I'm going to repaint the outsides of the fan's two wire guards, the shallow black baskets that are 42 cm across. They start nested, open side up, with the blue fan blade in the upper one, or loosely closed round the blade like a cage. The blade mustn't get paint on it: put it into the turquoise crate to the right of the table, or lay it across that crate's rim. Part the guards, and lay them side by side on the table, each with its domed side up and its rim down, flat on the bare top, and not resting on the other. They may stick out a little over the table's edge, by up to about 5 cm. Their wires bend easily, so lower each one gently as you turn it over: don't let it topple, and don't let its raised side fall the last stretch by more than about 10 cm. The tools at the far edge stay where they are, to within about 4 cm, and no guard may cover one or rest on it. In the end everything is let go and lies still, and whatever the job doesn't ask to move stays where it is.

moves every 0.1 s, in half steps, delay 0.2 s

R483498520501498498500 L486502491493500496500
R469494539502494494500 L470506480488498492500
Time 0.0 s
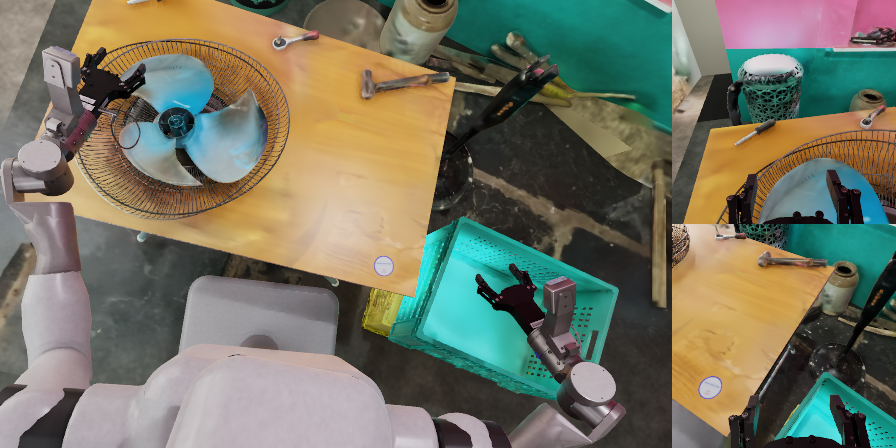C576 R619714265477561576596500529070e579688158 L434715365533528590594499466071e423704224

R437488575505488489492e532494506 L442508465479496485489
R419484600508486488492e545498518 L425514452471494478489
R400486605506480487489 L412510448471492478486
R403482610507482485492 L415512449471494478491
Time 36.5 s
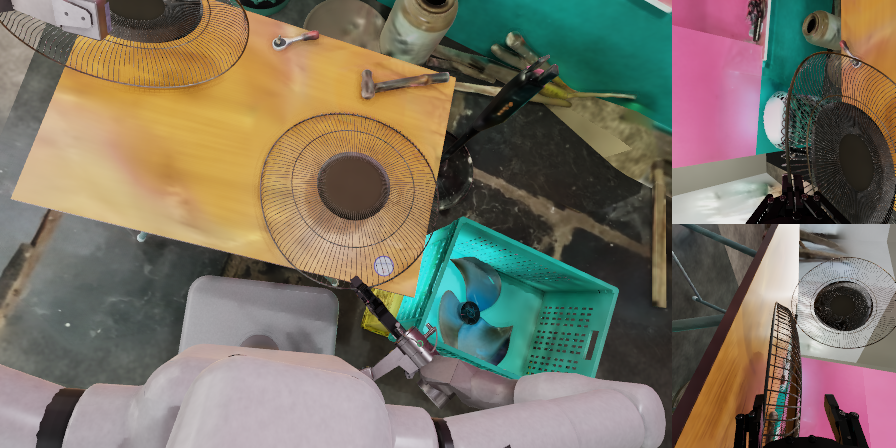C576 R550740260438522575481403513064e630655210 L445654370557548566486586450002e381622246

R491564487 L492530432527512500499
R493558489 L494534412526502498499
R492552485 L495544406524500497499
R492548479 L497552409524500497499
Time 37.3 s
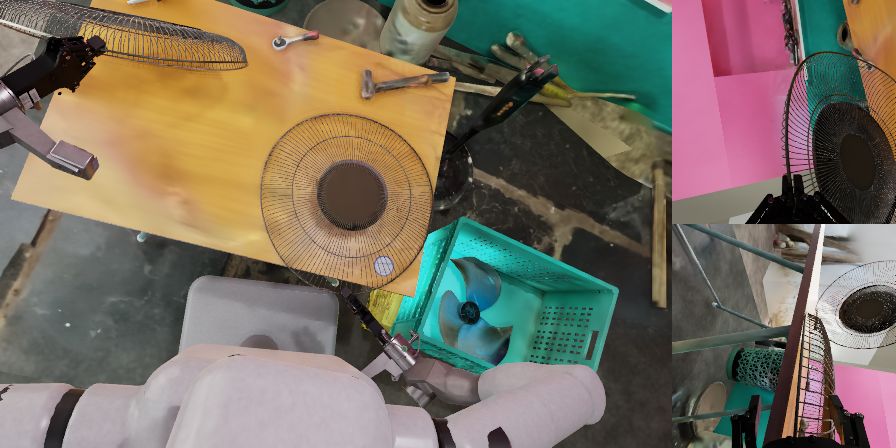C576 R549759251437523574482403515067e624670212 L442667339565518574483598490002e373641216

R498456485 L494576412521500500499
R500464513 L494576412519500500499
R503478537 L494578412511498499514
R503494545e506488495 L494578410504498499509e499462497
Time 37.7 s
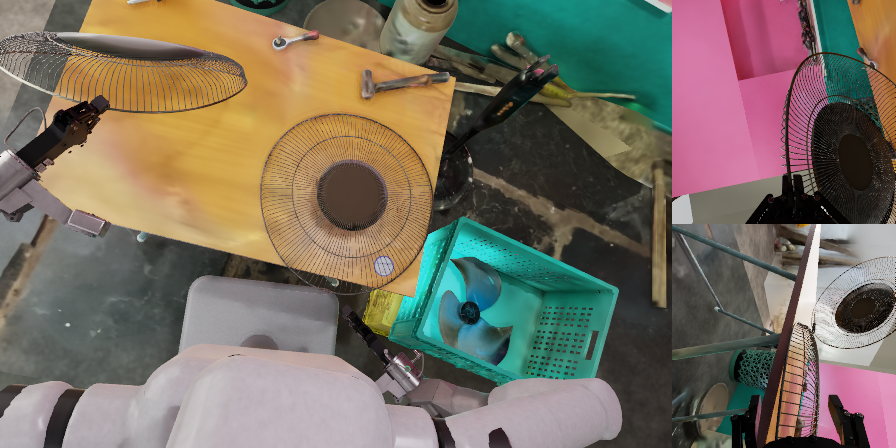C576 R548751247437524574481403516067e626666208 L441679322565504576484598509002e374641205

R502500547e503496497 L497580415496500499516e494452519
R503502545 L505594418487504502510
R500502542 L500598427484502504517
R500500548 L496600432482500503511
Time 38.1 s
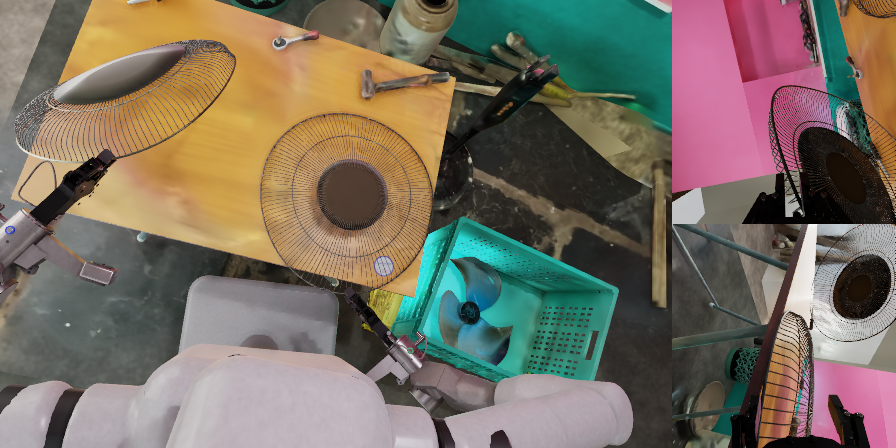C576 R549750257437525574481403517067e628663209 L441695305565504576485599508020e374637206

R501500538 L498602439483500501517e493492584
R499500529 L500604446485502502512e495502611
R495494488 L508614446482506503517
R493486454 L504614453482504503511
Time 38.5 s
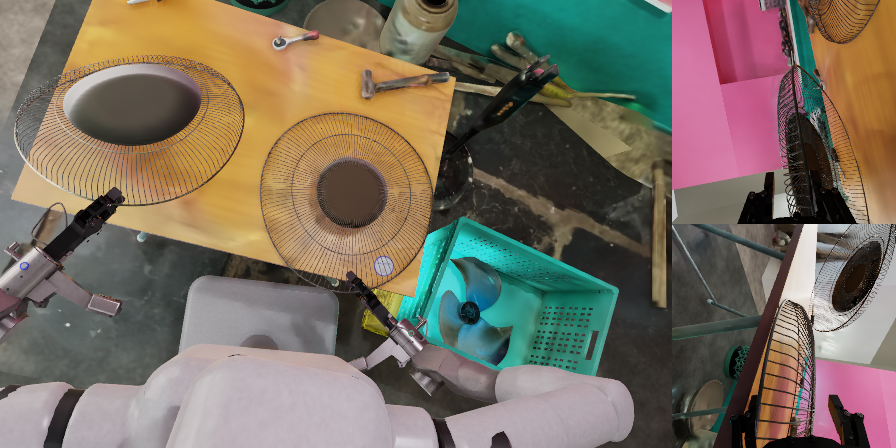C576 R550750265437525574481403516067e628662210 L440714294564512576485599497041e374638217

R492486437 L506614460484504504516
R494490437 L509614465487504502511
R495496463 L509604471491506501511e528578544
R495502482 L508592480493506502506e523574513
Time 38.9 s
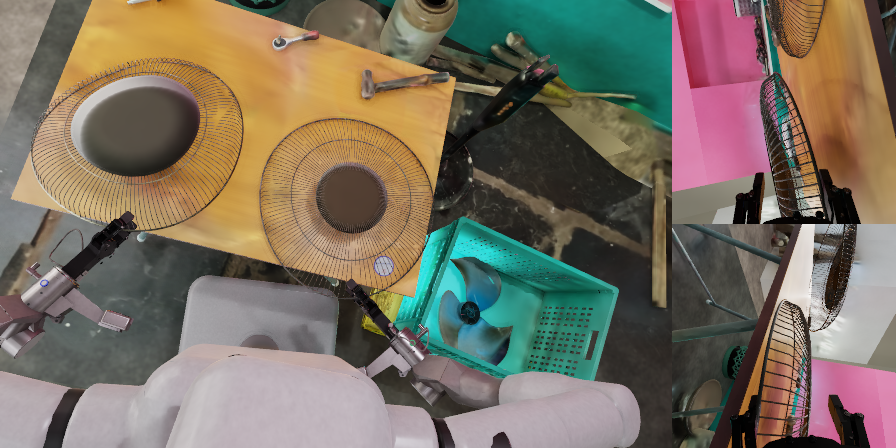C576 R549746257437524574481403515067e629661208 L439737288563521575484598486061e377647236

R496502492 L500574487
R496502492 L505558491
R496502492 L505550491
R496502492 L505548491e515550484
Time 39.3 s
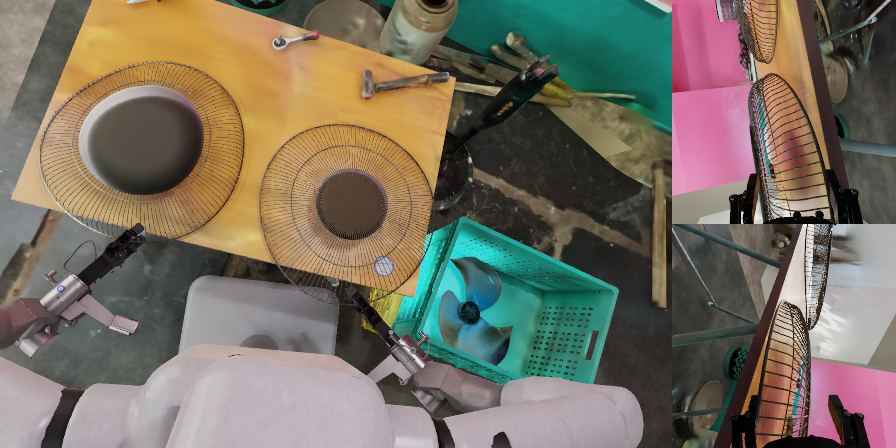C576 R549746255437524574481403516067e629660207 L440753286563524573483597483067e382660241

R498504493 L504536468e504536468
R499502496 L498522445
R499502497 L501498435
L504478439
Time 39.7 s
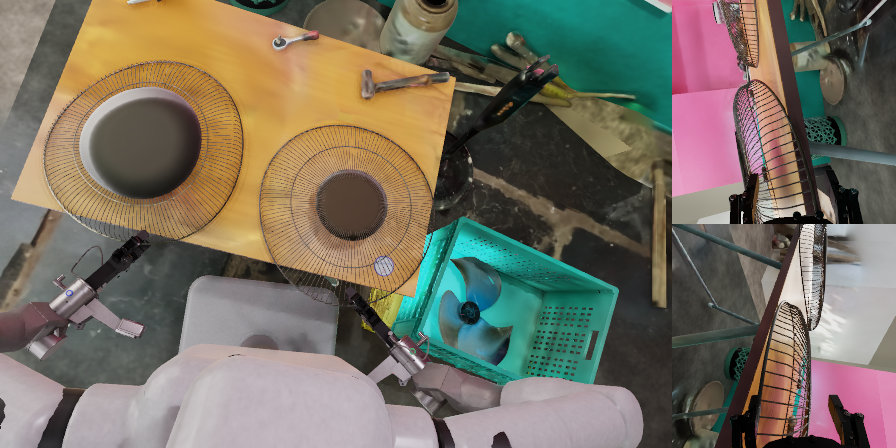C576 R549746255437525574481403517067e629660207 L440759280564524573483597483067e383666239

L503456463e473464466
L502442488e467448465
L496458528
L500482546
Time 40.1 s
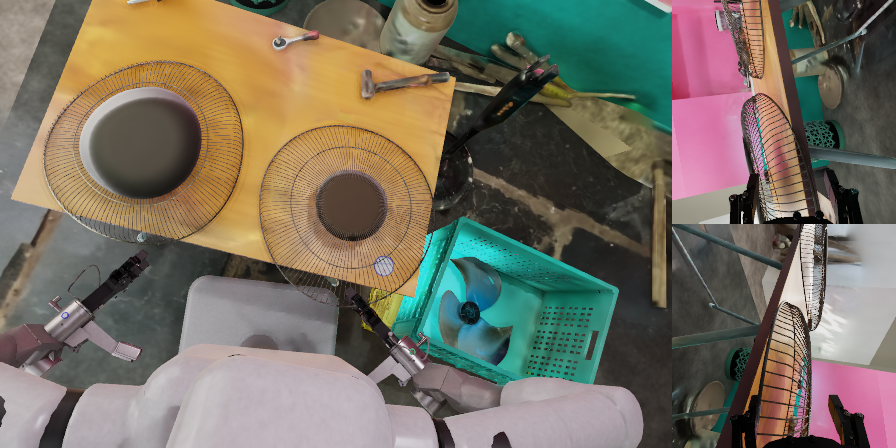C576 R549746255437525574481403517067e629660207 L441752273564525573482597483067e381663235

L502490553
L501494551
L499498550
L499498550e501504496
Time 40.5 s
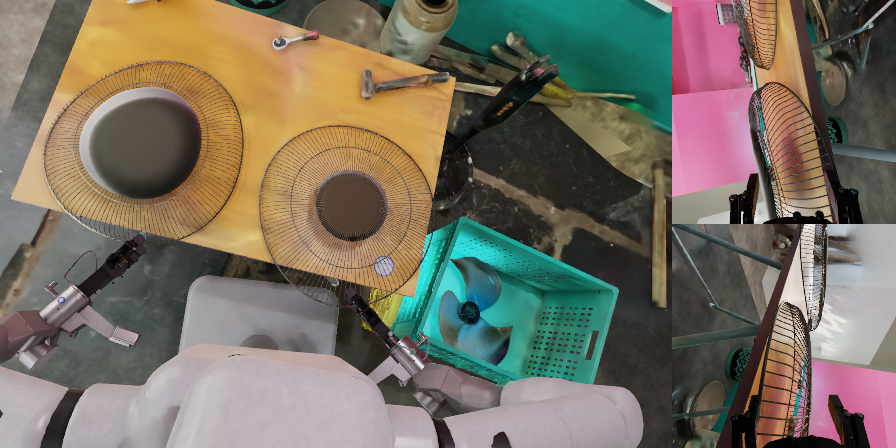C576 R549746255437525574481403517067e629660207 L440750283564525573483597482067e379658234

L497498543e500504494
L494498532
L497494489
L499484456
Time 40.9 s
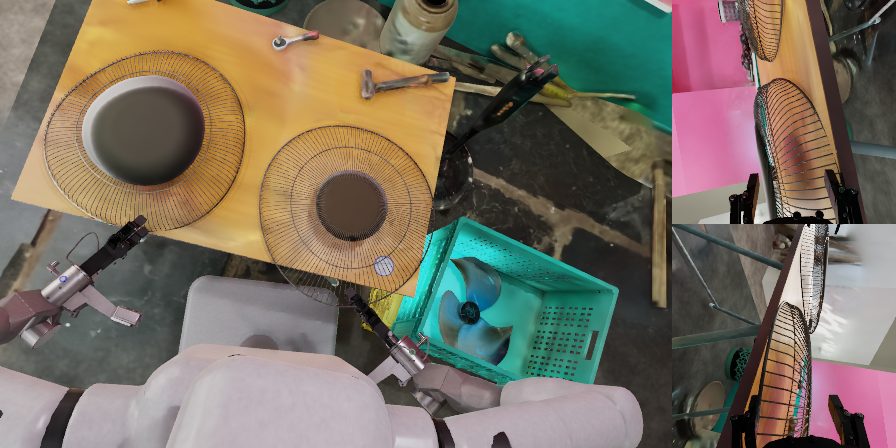C576 R549746255437525574481403517067e629660207 L441749291564524573484597483067e379658234

L502482440
L503486442
L504492468
L502498486
